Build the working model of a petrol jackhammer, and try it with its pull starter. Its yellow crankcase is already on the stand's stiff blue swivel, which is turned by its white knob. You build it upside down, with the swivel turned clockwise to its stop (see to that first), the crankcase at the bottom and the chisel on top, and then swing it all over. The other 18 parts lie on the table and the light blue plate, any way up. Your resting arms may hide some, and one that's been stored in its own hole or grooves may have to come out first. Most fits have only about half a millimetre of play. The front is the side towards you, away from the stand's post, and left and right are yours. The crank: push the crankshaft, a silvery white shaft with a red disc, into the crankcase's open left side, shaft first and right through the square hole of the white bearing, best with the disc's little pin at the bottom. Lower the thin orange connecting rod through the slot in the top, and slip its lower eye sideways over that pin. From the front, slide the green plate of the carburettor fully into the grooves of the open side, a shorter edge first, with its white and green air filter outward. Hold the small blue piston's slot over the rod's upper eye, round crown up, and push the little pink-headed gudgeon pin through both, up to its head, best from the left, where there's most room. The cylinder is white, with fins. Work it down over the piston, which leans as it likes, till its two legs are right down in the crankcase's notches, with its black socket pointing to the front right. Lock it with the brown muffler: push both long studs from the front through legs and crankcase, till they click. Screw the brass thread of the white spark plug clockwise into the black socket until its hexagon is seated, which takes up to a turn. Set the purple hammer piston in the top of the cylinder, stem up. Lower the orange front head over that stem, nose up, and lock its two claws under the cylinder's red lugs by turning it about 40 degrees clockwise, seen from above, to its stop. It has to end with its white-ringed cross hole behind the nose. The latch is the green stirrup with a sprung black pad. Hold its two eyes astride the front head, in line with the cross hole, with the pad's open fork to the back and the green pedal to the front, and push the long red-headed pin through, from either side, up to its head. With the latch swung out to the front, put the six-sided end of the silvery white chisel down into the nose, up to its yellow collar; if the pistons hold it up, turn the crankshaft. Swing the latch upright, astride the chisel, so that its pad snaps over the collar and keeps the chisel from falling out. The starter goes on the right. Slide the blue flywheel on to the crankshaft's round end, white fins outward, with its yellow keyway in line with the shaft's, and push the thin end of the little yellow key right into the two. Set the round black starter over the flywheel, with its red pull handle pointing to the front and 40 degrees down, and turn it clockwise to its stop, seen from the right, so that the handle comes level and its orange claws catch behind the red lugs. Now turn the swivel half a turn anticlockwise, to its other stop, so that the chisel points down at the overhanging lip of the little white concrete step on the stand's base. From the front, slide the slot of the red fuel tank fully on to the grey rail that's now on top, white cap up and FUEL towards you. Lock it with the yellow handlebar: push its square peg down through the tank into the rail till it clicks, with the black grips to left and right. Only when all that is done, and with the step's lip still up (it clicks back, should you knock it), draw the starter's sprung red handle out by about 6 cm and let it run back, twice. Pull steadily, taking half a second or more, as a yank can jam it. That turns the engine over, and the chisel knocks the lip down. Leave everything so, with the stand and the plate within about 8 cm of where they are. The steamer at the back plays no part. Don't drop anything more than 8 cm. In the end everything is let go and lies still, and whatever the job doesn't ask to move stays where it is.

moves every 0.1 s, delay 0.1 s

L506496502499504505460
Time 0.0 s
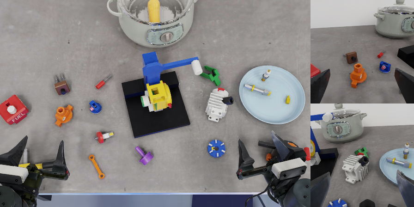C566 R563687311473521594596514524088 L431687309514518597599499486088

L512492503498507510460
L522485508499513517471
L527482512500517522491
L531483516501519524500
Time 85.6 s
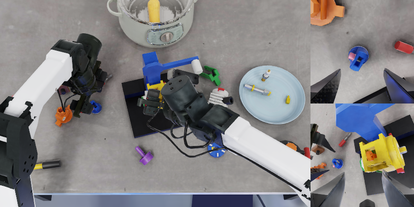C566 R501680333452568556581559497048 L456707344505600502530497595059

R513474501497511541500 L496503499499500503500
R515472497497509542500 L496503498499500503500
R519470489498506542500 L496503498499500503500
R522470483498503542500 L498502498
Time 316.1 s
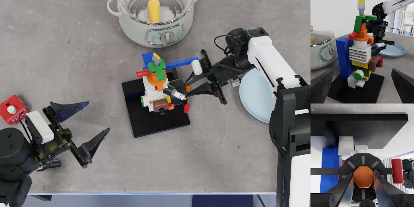C566 R521696348418553477525496403026 L468664316578513561562498422080

R496496498496501503490
R496496498496501503490
R496496498496501503490
R496496499496501503490
R496496499496501503490
R496496499497501503490
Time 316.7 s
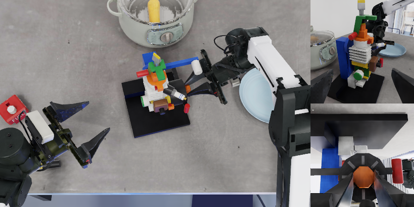C566 R521696348418553476525496403026 L468664316578513561562498422080

R496496499497502503490
R498498499498501501514
R500500500499500500514
R500500499499500500512
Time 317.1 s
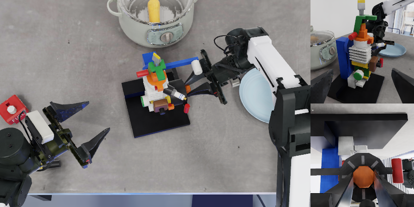C566 R520695349418553478525498403037 L468664316578513561562498422080

R502501497
R502502497497500500500
R502502496497500500500
R502502496497501499500
R502502496497501499500
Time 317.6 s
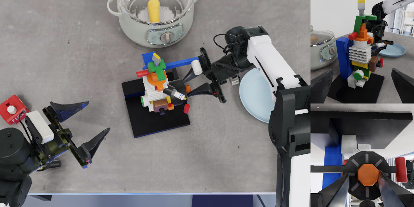C566 R520695348418553478525498403038 L468664316578513561562498422080

R502501497
R501501498
R501501498
hold
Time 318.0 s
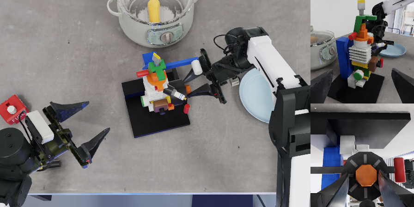C566 R520696348418553477525497403039 L468664316578513561562498422080

hold
hold
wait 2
R514492504 L483496506499493500500
R527484507501500500500 L466492511499486501500
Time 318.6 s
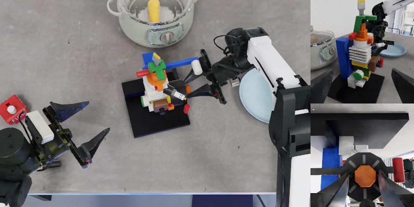C566 R521695348418552476525495403039 L466664317576513563564498423080

R542485513515498498500 L451489512498479501500
R548492515529495496500 L445490510497476501500
R545496516539493494500 L441491505496474501500
R540498518542493493500 L441491500496474501500
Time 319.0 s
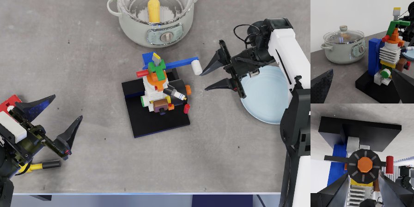C566 R537690352420559488528519406039 L445658320554514583584499446080

R538499519542493490500 L442491492496473500500
R538498519542493488500 L444492487497473500500
R539496518542493485500 L457495487497478500500
R540494518542493484500 L470498489497484500500
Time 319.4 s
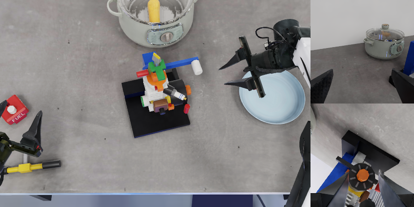C566 R549689356427568512539555426039 L424654316522517596598499478080

R541492518542494482500 L486500493498492499500
R542490517541494480500 L495501497499497500500
R536488515540495477500
R531486514539495475500
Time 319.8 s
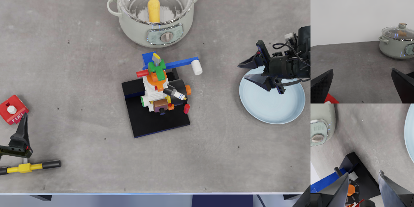C566 R561687358438570536554571455039 L421654314515518597599498485080

R508487511537496474500
R489487508537497474500
R466485502533499480500
R456482499531501486500
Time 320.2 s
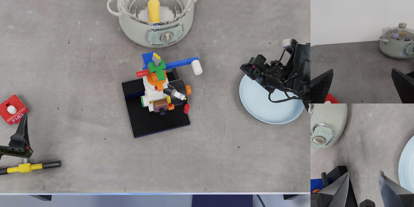C566 R560686357454565560575565487039 L421654314515518597599498485080

R454477492529504493500
R456473486529506498500
R462468478530507505500
R465465472530507510500
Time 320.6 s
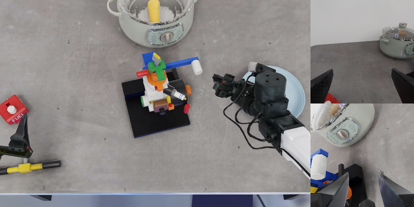C566 R540683349459548578581559506039 L421654314515518597599498485080

R474469490523506510500
R480475509517505509500
R492483513511505506500
R499486507507503504500
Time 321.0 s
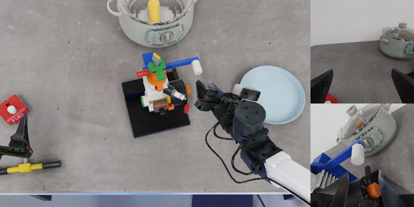C566 R529678345459526588575564516039 L421654314515518597599498485080

R503485505506502502500
R503490504504502501500
R503490504504502501500
R503491504504502501500
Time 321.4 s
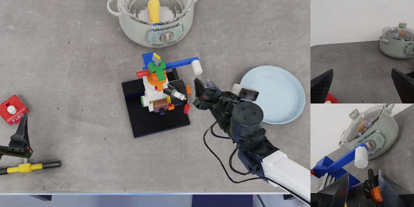C566 R529677345460524588574565517039 L421654314515518597599498485080

R502492503503501501500
R502495502
R501497501
R500498500
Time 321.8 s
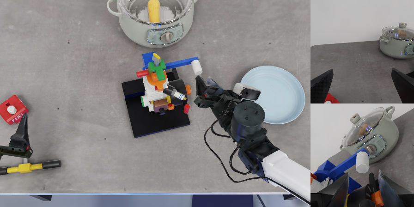C566 R530675346461521589574565517039 L421654314515518597599498485080

hold
hold
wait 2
R497501508
R495502514501499499500
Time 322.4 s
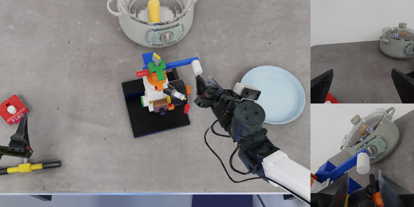C566 R529674347461520590574565518039 L421654314515518597599498485080

R495502515
R497501509
R497501507
R497502507
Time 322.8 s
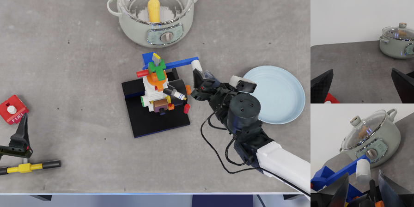C566 R528675351461520590575564518039 L421654314515518597599498485080

R496503507
R496503506
R497502504
R497502504
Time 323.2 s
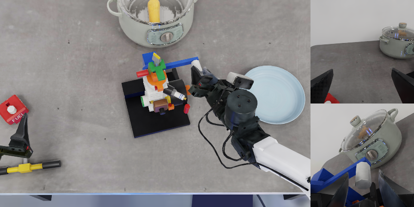C566 R527675353461520590575564518039 L421654314515518597599498485080

R497502505
R498502504
R499501502
hold
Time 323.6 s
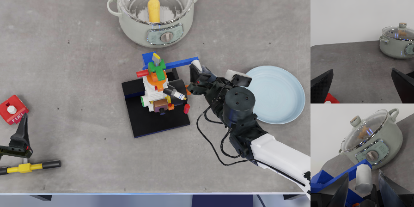C566 R527676355461520590575564518039 L421654314515518597599498485080

R499502500499499500461
R499503500499499500461
R499503500499499500475
R498502499500499500480
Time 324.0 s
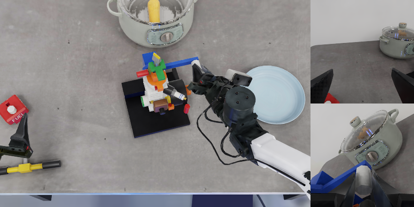C566 R527675355461520590575564518021 L421654314515518597599498485080

R498502499500499500480
R498502499500499500480
R499502499
R498502499
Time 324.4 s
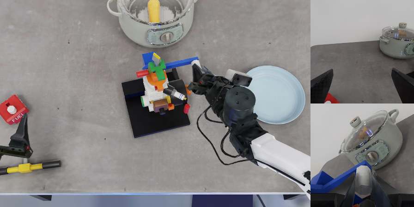C566 R527675355461520590575564518021 L421654314515518597599498485080

R498502499
R499502499
R499502499
R498502499
R498502499
R499501499
R497488500503499497490
R496475501506499494490
R493465500508498489490
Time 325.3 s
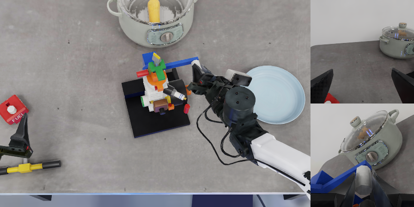C566 R527675355462521590577562519021 L421654314515518597599498485080

R490455499510498487490
R485450497511498485490
R480451496511497483490
R476454494511496483490
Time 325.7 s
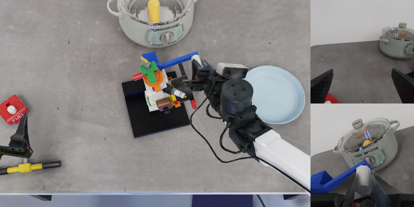C566 R526668355467526591589541521020 L421654314515518597599498485080

R472456493511495484490
R467459492510494485490
R464462490509494485490
R460466489509493485490
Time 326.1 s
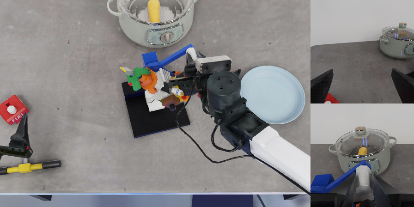C566 R520657353476528593597510522020 L421654314515518597599498485080

R458471488508492485490
R456477488507491485490
R455482487506491485490
R453487487505491485490
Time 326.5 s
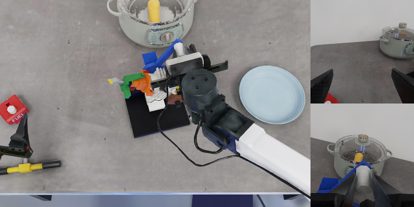C566 R513651352482526595597486522021 L421654314515518597599498485080

R452492486504490485490
R453497486504490484490
R453502487503490483490
R453506486503490482490
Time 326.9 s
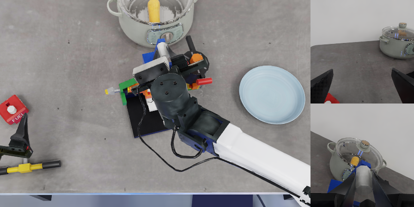C566 R502647349489523597589459520021 L421654314515518597599498485080

R453511486502490482490
R455515487502490482490
R456519487502490481490
R459523488502491480490
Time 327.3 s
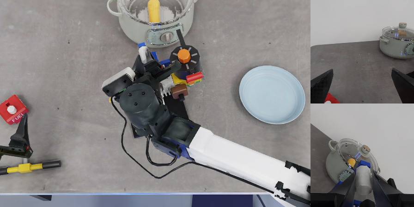C566 R492648346494519598576438517021 L421654314515518597599498485080

R461526489501492479490
R465529490501493478490
R468532491501493477490
R472533492502494476490
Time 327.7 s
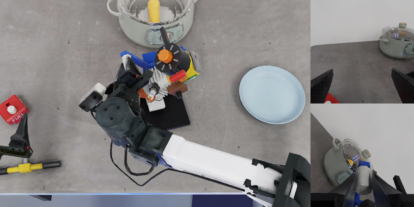C566 R483653344496515599562423514020 L421654314515518597599498485080

R475535493502495476490
R480536494502496476490
R484537496502498476490
R489537497503499475490
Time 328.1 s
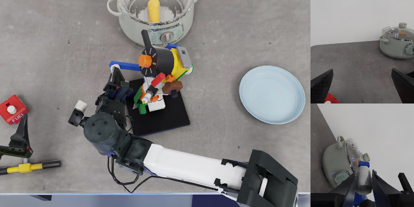C566 R476661342497510600541409510020 L421654314515518597599498485080

R493536498503500475490
R498527499501501482490
R502523500501502485490
R504522500501502485490
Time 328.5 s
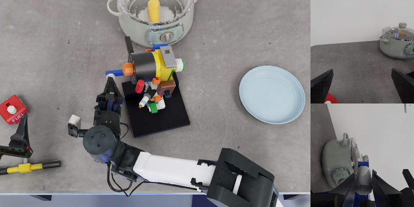C566 R473669342498505600519402505020 L421654314515518597599498485080

R505525501501502485490
R505522501500503487490
R506517501499504491490
R507515501499504493490
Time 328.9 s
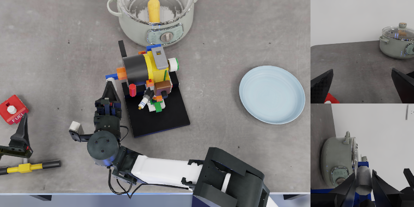C566 R472674341498502600509400502020 L421654314515518597599498485080

R508516501498504493490
R508518501498504492490
R509519501497504492490
R509519501497504492490
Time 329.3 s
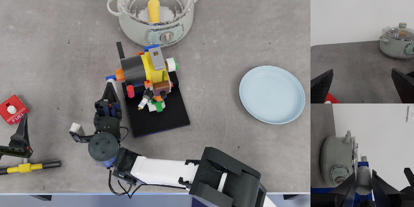C566 R472675341498501600505400501020 L421654314515518597599498485080

R509517501497504493490
R509517501497504494490
R509517501497504494490
R509517501497504494490
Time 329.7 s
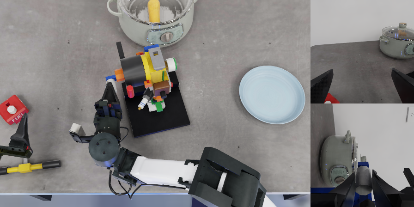C566 R472675341498501600504400501020 L421654314515518597599498485080

R509517501497504494490
R509517501497504494490
R509517501497504494490
R509517501497504494490
R504508500499502497518
R500500500500500500518
R500501500500500500515
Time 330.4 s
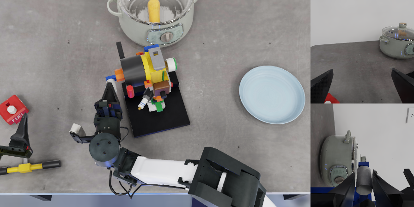C566 R472676341498501600502400501028 L421654314515518597599498485080

R501498500
R501498500
R502499500
R502499500
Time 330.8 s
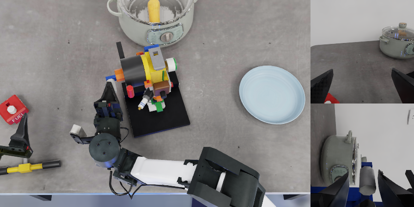C566 R472676341497501600501400501037 L421654314515518597599498485080

R502499500
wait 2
R501499493 L495505506495502503507
R500500486 L490511511491503507507
R499498476 L485521516486507511500
R498496470500499501500 L481527518483510513500
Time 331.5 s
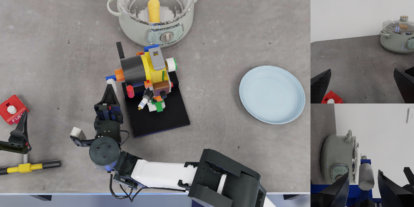C566 R472676337498501600502400501037 L417657318517530594598503481086

R500483478500498505500 L479530518483513512500
R501472488501498508500 L480531516485515510500
R502467499501498509540 L480531514488517507500
R501468502500497508540 L479532513489518505500
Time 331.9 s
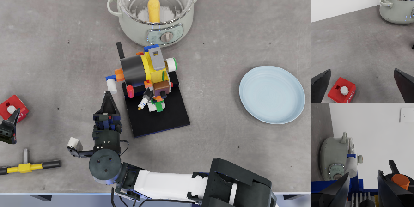C566 R472668331496500600510400501043 L409668325525550583594508467086

R502465505500495509529 L479532511492518503500
R504461507501495510509 L479533509494518501500
R507456508501494512500 L479534508496517498500
R508451507501493513500 L478535507498517496500
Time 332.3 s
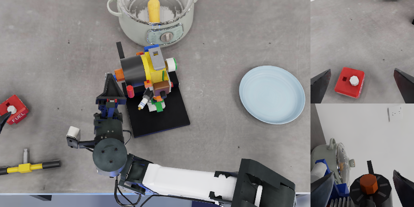C566 R474654333491498600523403500079 L399680330538560570585506448086

R513446506500492515500 L479536504500516494500
R516444504500491515500 L479537503502515493500
R521446505500490517500 L482540502505513491500
R523448506501489520500 L484543502507512490500
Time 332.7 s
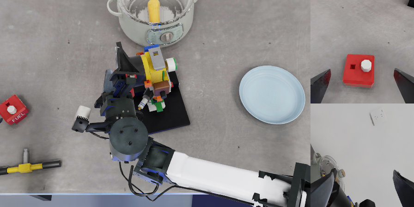C566 R482630336481494598545411503079 L388697333555558560573501432086

R526464516501485526500 L499536507506508492500
R526478525502481531500 L513528513504504494500
R528497529501477533500 L512513512503501496500
R527506526501474534500 L506505506501500496500
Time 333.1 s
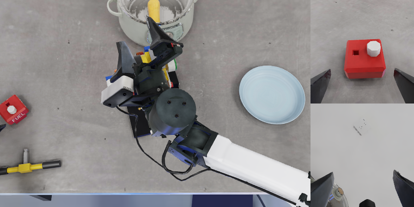C566 R492620343469484594569428511079 L387708335562552559568502426086

R533509517500471534500 L502500500500499496500
R537510509500469532500 L502501499499499496500
R542512494498466528500 L503501498499499496500
R545517483496465524500 L503501498499499496500
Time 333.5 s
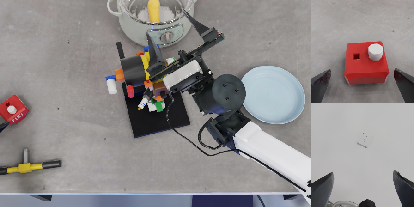C566 R509627351447468578583464542079 L388709337563551559567503426086

R543521471493466517500 L502500499499499496500
R539524464491467512500
R533528457488470507500
R530532455486473503500
